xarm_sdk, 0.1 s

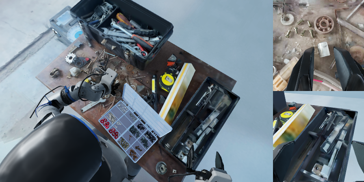R 228 -277 142, 89 36 -27, 36 -93 -4, 82. L 274 174 14, 69 2 -72, 3 -100 0, 26. Camera 116 -68 680, 26 19 -95, 60 -80 0
right.set_servo_cartesian([228.0, -277.0, 142.4, -170.9, -73.9, 12.5])
right.set_gripper_position(850)
left.set_servo_cartesian([274.5, 173.8, 14.4, 179.8, -43.8, 1.9])
left.set_gripper_position(267)

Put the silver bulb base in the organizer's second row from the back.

right.set_servo_cartesian([228.0, -276.8, 142.6, -170.8, -74.0, 12.5])
left.set_servo_cartesian([274.9, 173.8, 14.3, 179.8, -44.0, 1.9])
left.set_gripper_position(254)
